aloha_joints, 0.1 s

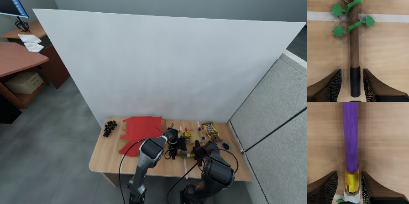R joints -24 91 -39 18 41 51, 246 -210 22, 16 16 -97, -98 -3 -17, 34. L joints -36 108 -65 -14 56 63, 245 -62 23, -17 -15 -97, -99 -2 17, 33. Camera -120 79 924, 69 3 -72, 8 -100 3
[-0.628, 1.893, -1.130, -0.249, 0.970, 1.100, 0.33, -0.419, 1.582, -0.678, 0.311, 0.708, 0.898, 0.34]

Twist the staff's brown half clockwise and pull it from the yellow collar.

[-0.630, 1.897, -1.112, -0.250, 0.964, 1.099, 0.32, -0.419, 1.597, -0.669, 0.322, 0.698, 0.883, 0.34]
